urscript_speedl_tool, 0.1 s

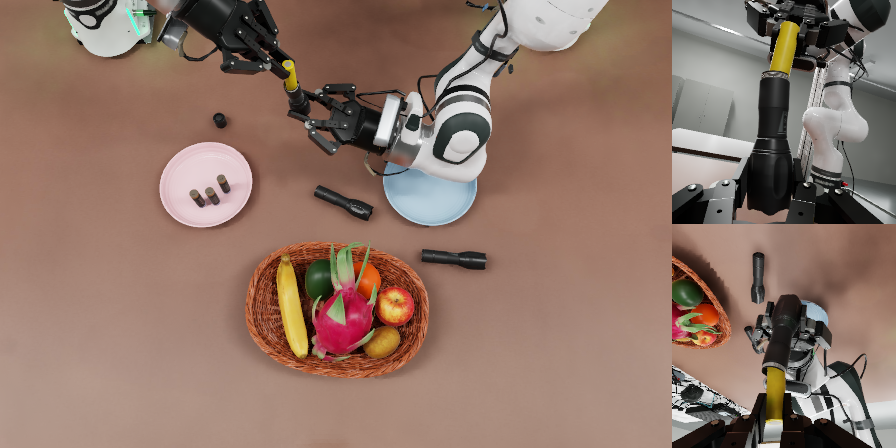R -95 683 500, 68 70 -21, 30 -1 95, 18. L -81 805 508, -93 -30 22, 29 -19 94, 38. Camera 1050, -2 94 33, 100 2 0

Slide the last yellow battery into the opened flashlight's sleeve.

speedl(in_tool([0.000, -0.009, 0.004, -0.11, 0.04, 0.11]), a=5) # right
rq_move(255) # right
speedl(in_tool([0.002, 0.006, 0.006, 0.00, 0.00, 0.00]), a=5) # left
rq_move(255) # left
